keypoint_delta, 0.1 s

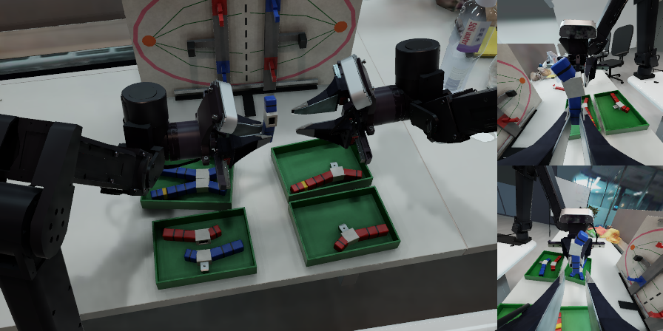R 80 540 501, -98 9 -15, -17 -21 96, 29. L 22 561 495, 98 7 19, 18 19 -97, 16. Camera 715, 0 79 61, 100 0 0

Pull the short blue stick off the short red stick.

R492500499500500495499498504 L500500500497497515503503485
